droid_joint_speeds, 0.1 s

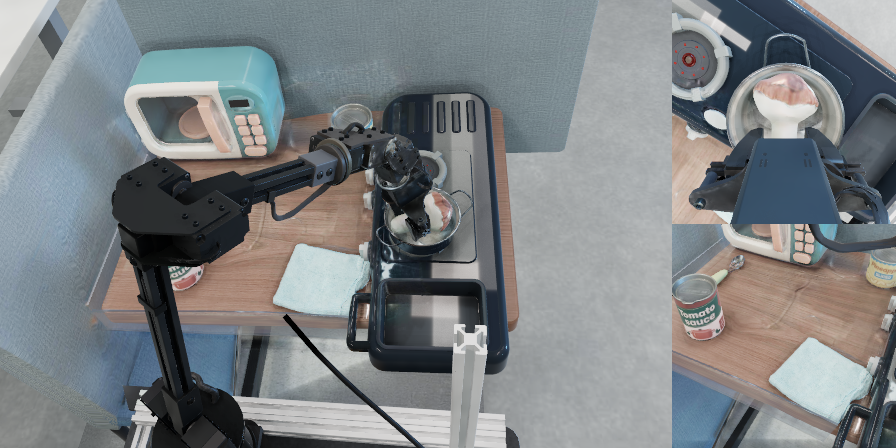R joints -36 15 15 -4 50 23, 290 -220 94, 10 -17 -98, -85 -53 1, 36. Camera -205 -248 744, 59 15 -79, 8 -99 -13

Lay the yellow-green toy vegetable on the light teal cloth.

[0.02, -0.22, -0.20, 0.02, 0.40, -0.03, 0.30]
